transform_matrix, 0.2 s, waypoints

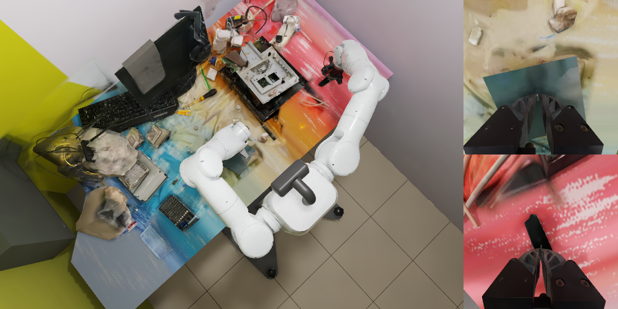R 280 -641 17, -1 0 -100, 89 -45 -1, 3. L 320 -15 42, -1 0 -100, -100 -2 1, 7. Camera 87 207 1494, 15 -13 -98, -66 -75 -1
right matrix: 0.452 0.892 -0.005 0.280 0.892 -0.452 0.002 -0.641 0.000 -0.006 -1.000 0.017; gripper: 0.003
left matrix: 0.016 -1.000 -0.006 0.320 -1.000 -0.016 -0.003 -0.015 0.003 0.006 -1.000 0.042; gripper: 0.007

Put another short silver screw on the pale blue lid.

right matrix: 0.460 0.888 -0.004 0.280 0.888 -0.460 0.002 -0.641 0.000 -0.005 -1.000 0.017; gripper: 0.010
left matrix: 0.004 -1.000 0.000 0.321 -1.000 -0.004 0.001 -0.015 -0.001 0.000 -1.000 0.042; gripper: 0.000
